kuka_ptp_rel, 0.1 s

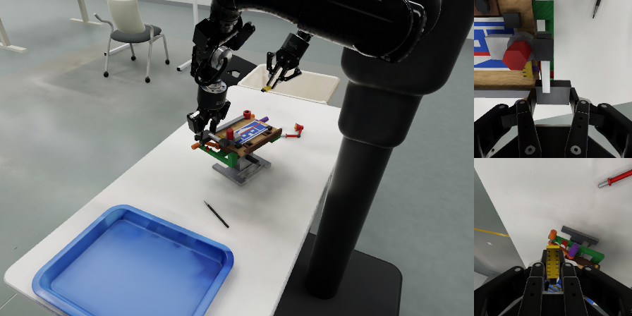R joints 81 -45 -27 102 51 -16 -7, 355 -138 213, 31 45 -84, -94 2 -33, 17. L joints -100 7 46 -74 18 -20 16, 412 164 165, 23 -6 -97, 22 98 -1, 50. Camera -76 807 677, 41 -69 -60, -86 -52 1

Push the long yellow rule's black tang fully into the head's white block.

R: GRIP(0.0)
L: PTP_REL {A1 0.02, A2 -0.20, A3 -0.16, A4 0.09, A5 -0.14, A6 -0.01, A7 0.25}
L: GRIP(7.0)
